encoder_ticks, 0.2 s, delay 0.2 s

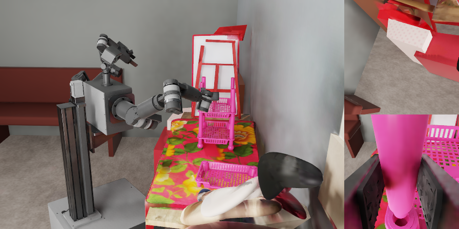R joints 65 36 91 98 29 43 -108, 513 -324 335, 53 76 -38, 82 -57 0, 22. L joints -24 68 -56 -101 -64 137 -24, 484 407 438, 78 3 -63, -30 -86 -42, 86. Torso joints 410. Base. Head -47 33. Camera -759 -1814 947, 54 77 -34, 81 -58 0
2793,2452,3080,3164,2381,2539,815,22,1772,2826,1414,898,1318,3604,1773,86,410,0,0,2048,1514,2427

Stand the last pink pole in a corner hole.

2793,2440,3077,3170,2379,2536,803,17,1772,2826,1414,898,1318,3604,1773,86,410,0,0,2048,1514,2426
